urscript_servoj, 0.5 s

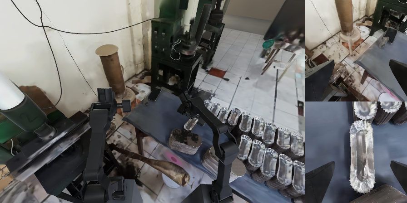R joints 22 114 104 -67 23 57, 425 -163 145, 35 -29 -89, -62 -78 1, 86. L joints 6 72 87 -52 -3 -2, 347 308 333, 79 15 -60, 18 -98 -1, 86. Camera -128 68 871, 69 4 -72, 6 -100 -1
servoj([0.3797, 1.9852, 1.8190, -1.1656, 0.4086, 1.0017]) # right
rq_move(0) # right
servoj([0.1103, 1.2565, 1.5234, -0.9100, -0.0570, -0.0369]) # left
rq_move(0) # left

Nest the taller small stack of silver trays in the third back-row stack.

servoj([0.3665, 1.9839, 1.7495, -1.0921, 0.4062, 0.9890]) # right
rq_move(16) # right
